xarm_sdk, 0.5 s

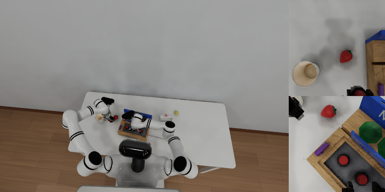R 330 67 112, 14 13 -98, 53 -85 -4, 41. L 383 254 162, 11 -3 -99, -21 -98 0, 32. Camera -112 -28 1396, 51 1 -86, 4 -100 1
right.set_servo_cartesian([329.7, 67.0, 111.7, -177.8, -11.1, 31.6])
right.set_gripper_position(569)
left.set_servo_cartesian([383.1, 253.8, 162.0, 179.8, -6.4, -12.3])
left.set_gripper_position(435)

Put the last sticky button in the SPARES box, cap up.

right.set_servo_cartesian([341.2, 66.4, 112.5, -180.2, -9.8, 32.9])
right.set_gripper_position(584)
left.set_servo_cartesian([383.1, 253.8, 162.0, 179.8, -6.3, -12.4])
left.set_gripper_position(293)
